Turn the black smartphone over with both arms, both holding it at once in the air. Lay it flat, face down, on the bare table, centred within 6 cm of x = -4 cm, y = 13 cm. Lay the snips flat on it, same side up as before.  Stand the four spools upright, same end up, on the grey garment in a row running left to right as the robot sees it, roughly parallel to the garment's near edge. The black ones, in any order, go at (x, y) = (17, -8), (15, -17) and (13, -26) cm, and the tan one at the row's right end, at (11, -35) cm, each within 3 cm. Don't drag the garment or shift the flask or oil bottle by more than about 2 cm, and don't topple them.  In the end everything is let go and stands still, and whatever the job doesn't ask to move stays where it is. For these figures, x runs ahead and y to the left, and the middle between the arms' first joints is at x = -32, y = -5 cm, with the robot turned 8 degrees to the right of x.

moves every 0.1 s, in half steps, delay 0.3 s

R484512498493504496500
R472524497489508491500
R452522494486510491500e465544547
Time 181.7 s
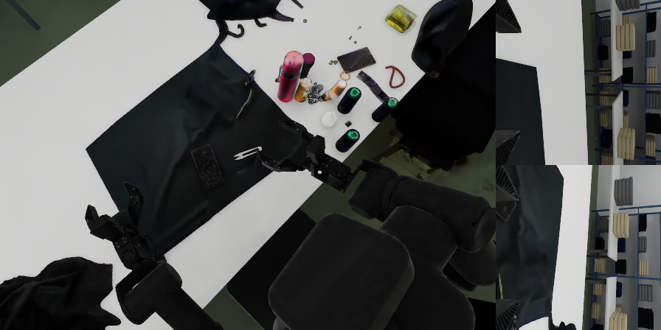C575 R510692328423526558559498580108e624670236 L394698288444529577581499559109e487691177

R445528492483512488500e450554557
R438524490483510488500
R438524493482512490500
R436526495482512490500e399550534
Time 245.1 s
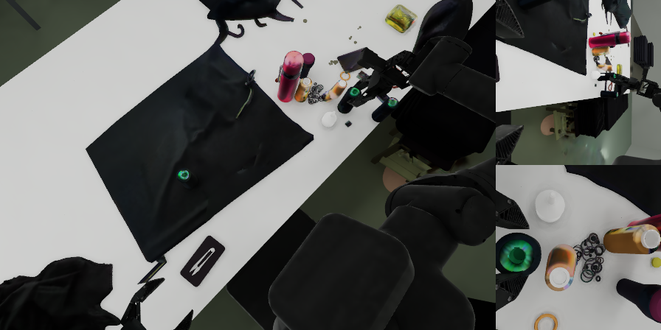C575 R595728377468594513537500593053e643627297 L459688221564540566572500430101e441600136

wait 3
R504468496
R507434493
R506402494
R509388492
R489394486
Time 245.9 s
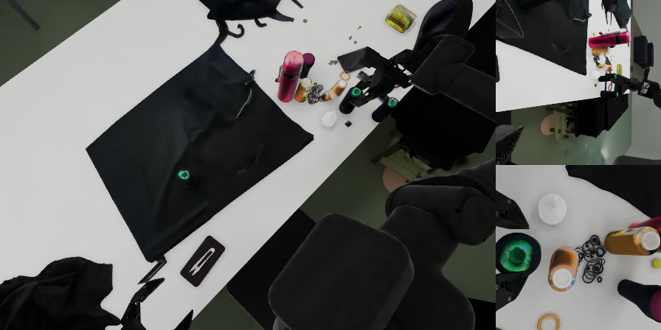C575 R596722375469594512538501593053e645626295 L459688221564540566572500430101e441600136

R466408480
R444444474
R435474473
R430492473
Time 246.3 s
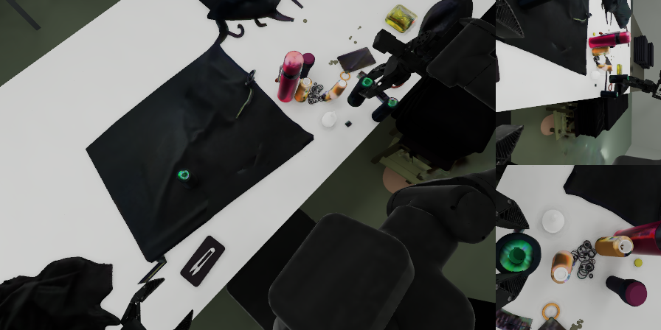C575 R595702371469594512538501592053e647623290 L459688221564540566572500430101e441600136

R427494476
R428498475
R428496475
R430496473
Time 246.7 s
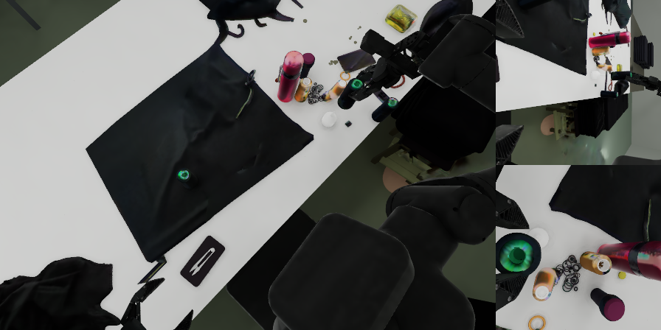C575 R584699366469594513539500592053e646624292 L459688221564540566572500430101e441600136

R428496475
R428496475
R428496478
R428496478
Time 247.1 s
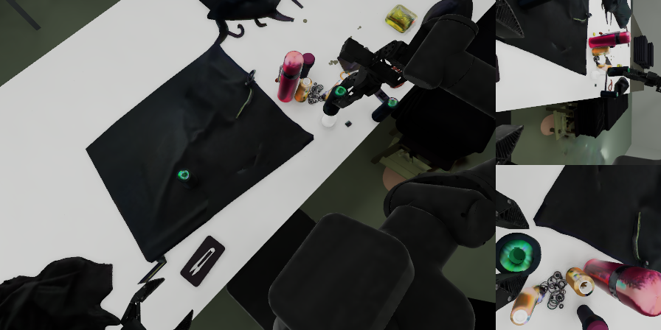C575 R569700360469594513539500592053e642628299 L459688221564540566572500430101e441600136

R431496478e471474545
R432496479e471460545
R440500478
R440502475
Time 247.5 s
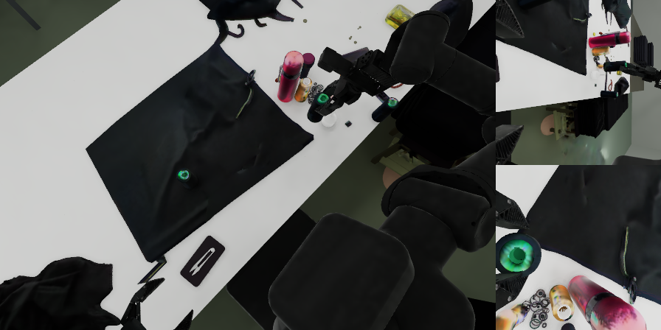C575 R554699354468594513538500593053e636628307 L459688221564540566572500430101e441600136

R437502475
R437502475
R438504473
R438504473
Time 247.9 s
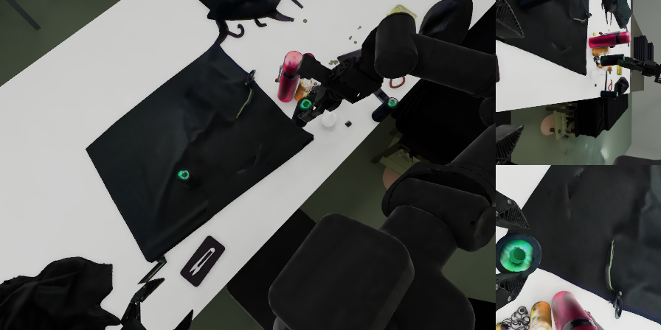C575 R542699350468594513538500593053e631621315 L459688221564540566572500430101e441600136

R438506473
R437506472
R438504471
R438504471
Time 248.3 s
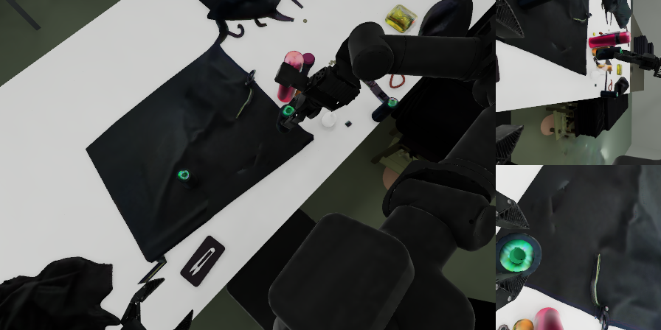C575 R527699344468594513538500593053e620613323 L459688221564540566572500430101e441600136

R438504473
R438504473
R435502473
R433502473
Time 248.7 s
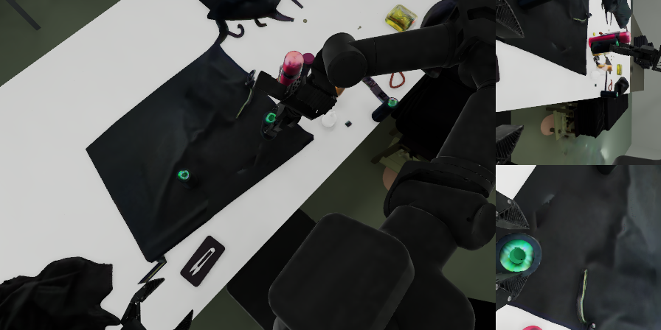C575 R514700338468594513538500593053e607606330 L459688221564540566572500430101e441600136

R433502473
R434502472
R434502472
R433500471499500499490
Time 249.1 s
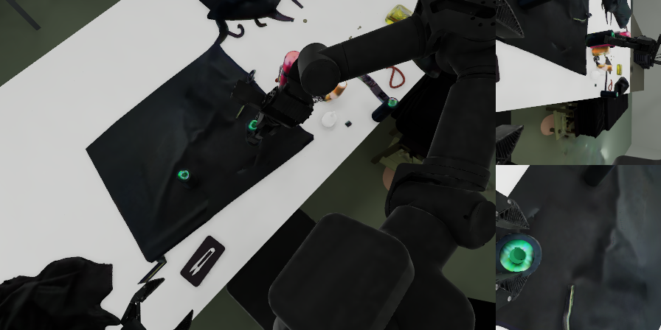C575 R502700333468594513538500593053e594602333 L459688221564540566572500430101e441600136

R431500472
R430502473
R434504472
R434508472
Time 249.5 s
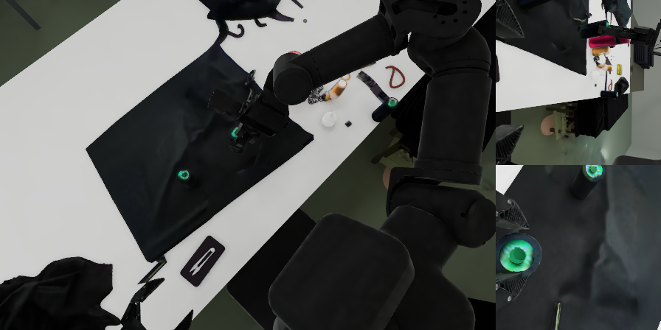C575 R487701327469594512538500592053e577600334 L459688221564540566572500430101e441600136

R431512472
R435522471
R440528472
R452544477
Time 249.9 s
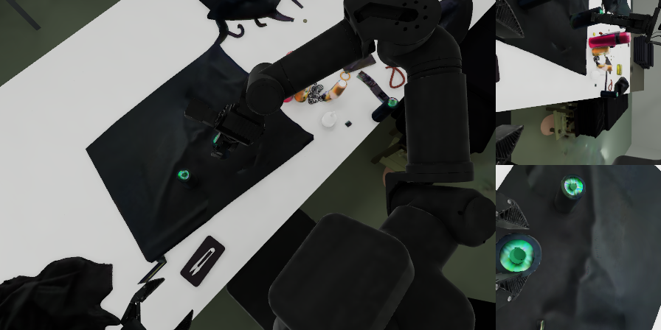C575 R474703321469594513538500592053e563600333 L459688221564540566572500430101e441600136

R462556481
R480560488
R494556494e477524494
R500546497
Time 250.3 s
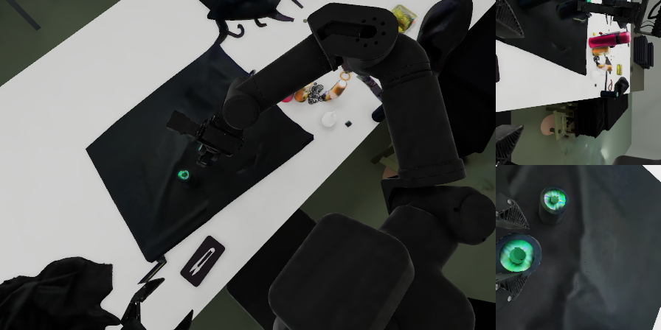C575 R464709318469594513538500592053e552604330 L459688221564540566572500430101e441600136

R501526499
R499520499
R499522499
R500524497
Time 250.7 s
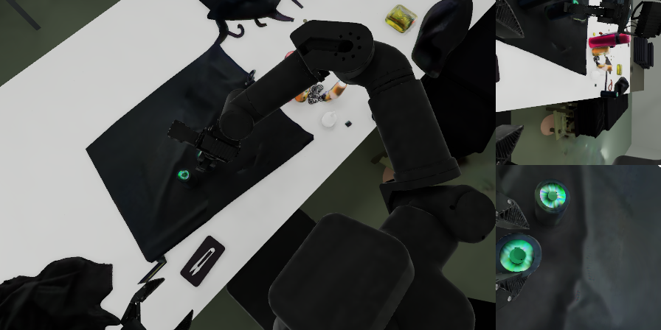C575 R463720317469594512538500593053e547609329 L459688221564540566572500430101e441600136

R500520497
R497516497
R499514499
R499514499
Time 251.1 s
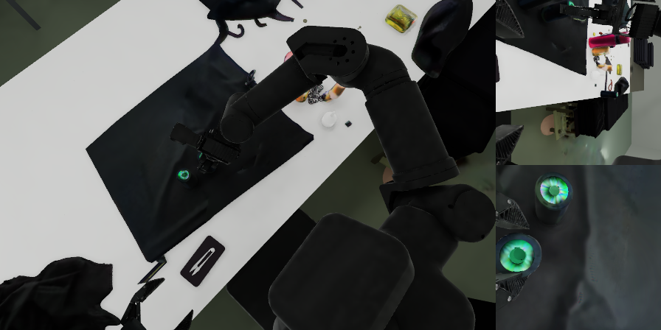C575 R463723317469594513538500592053e546611329 L459688221564540566572500430101e441600136

R499516499
R497510497
R499504499
R500504497
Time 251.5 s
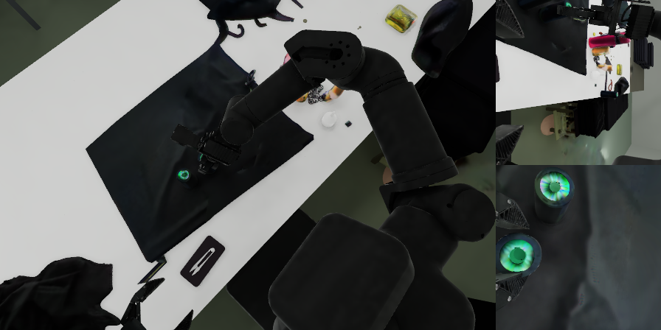C575 R463726317469594513538500592053e546613329 L459688221564540566572500430101e441600136

R500504497
R500504497
R500504497
R500504497
R500504497
R501504496500498500519
R501504496500498500519
R503504497500500500516
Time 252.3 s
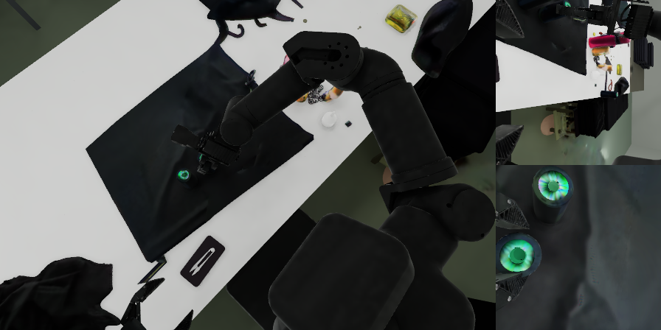C575 R463726317469594513538500592053e545613328 L459688221564540566572500430101e441600136

R500500497500500500507
hold
hold
hold
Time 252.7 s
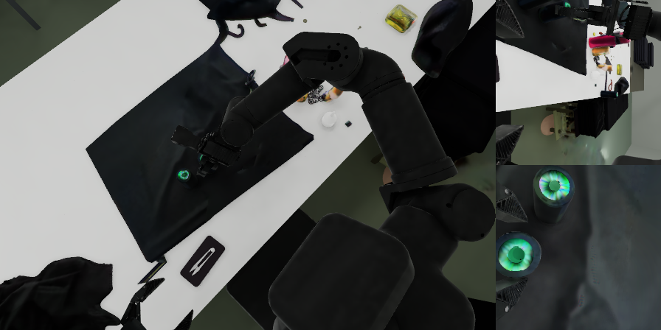C575 R463727316469594513538500593070e545613329 L459688221564540566572500430101e441600136

hold
R500466500
R500434500
R515428513
R541440519
R560468522
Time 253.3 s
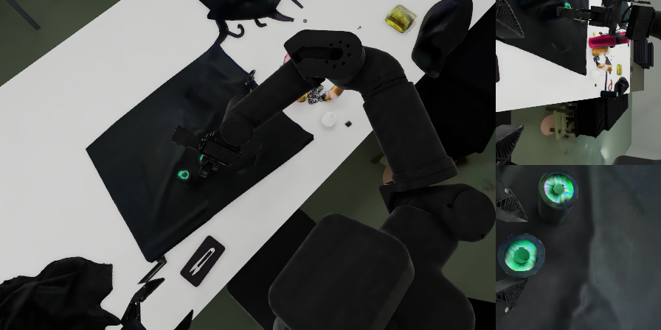C575 R464721316470595512538500593070e548611329 L459688221564540566572500430101e441600136

R563488522
R569500522
R569500522
R566498522
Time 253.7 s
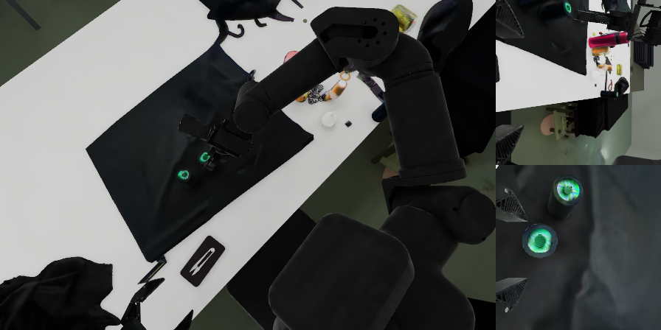C575 R472714319469594513537500593070e557605332 L459688221564540566572500430101e441600136

R566498522
R566498522
R566500520
R566500520
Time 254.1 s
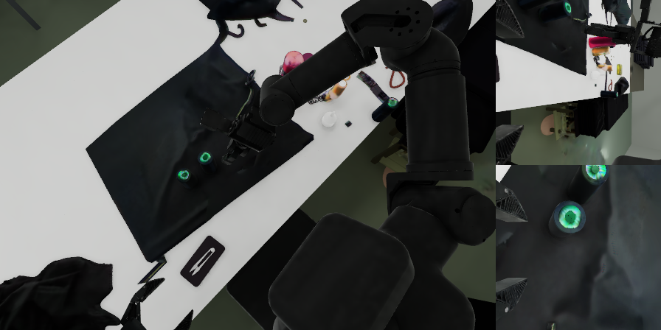C575 R487714324469594513537500593070e573605335 L459688221564540566572500430101e441600136

R566498520
R566498520
R565498521
R565498521499502501505
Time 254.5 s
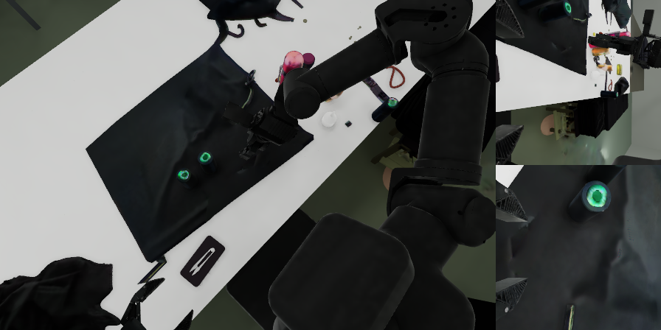C575 R501714328469594513537499593070e588605335 L459688221564540566572500430101e441600136

R565498521499502501505
R566498520
R563498519
R563498519
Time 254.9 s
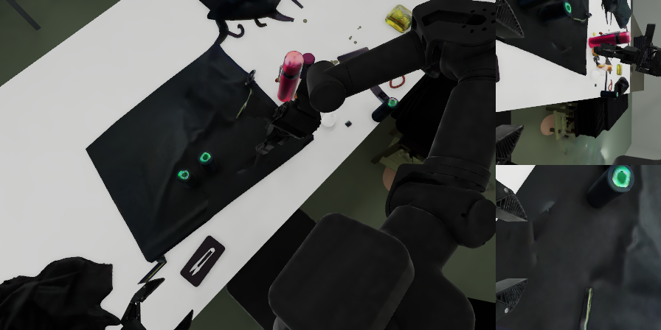C575 R515714332469594513537500593074e603608331 L459688221564540566572500430101e441600136

R563496519
R562496521
R559496521
R559494521
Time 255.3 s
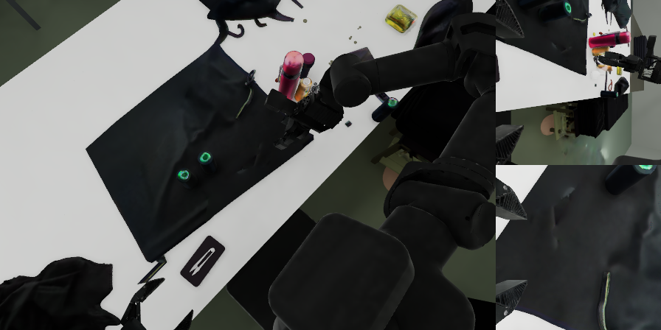C575 R529714336470594512537500593075e619614324 L459688221564540566572500430101e441600136

R559494521
R559496521
R560496522
R562496521
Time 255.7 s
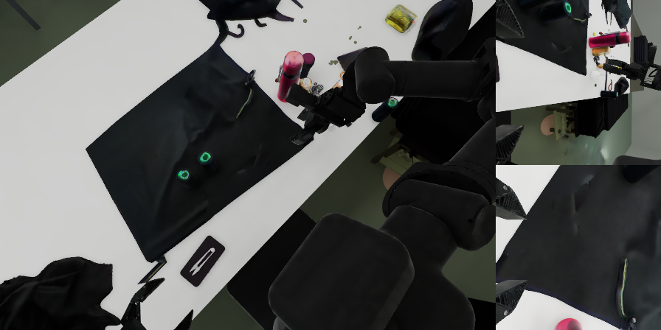C575 R543713340470595512537500593075e631623313 L459688221564540566572500430101e441600136

R563496519
R563498519
R566498520
R568500518500502500505
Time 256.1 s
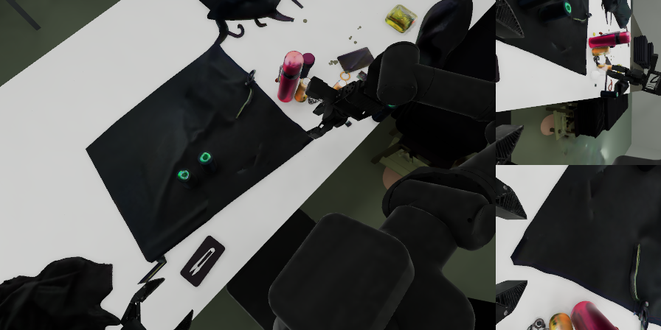C575 R554713344469594512537500593075e639629303 L459688221564540566572500430101e441600136

R568500518500502500505
R569500517
R572502517
R573502518
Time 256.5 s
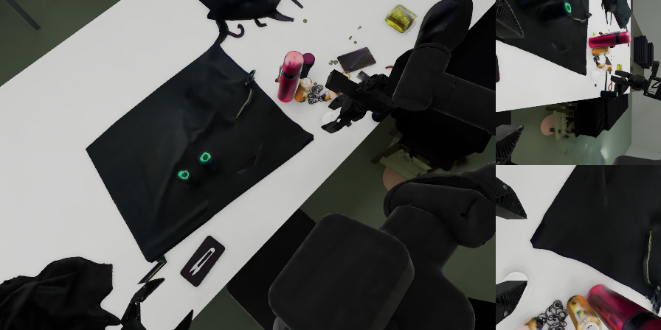C575 R568712349468594513537500593078e645629292 L459688221564540566572500430101e441600136

R573502518
R572502520
R573502518
R575500520
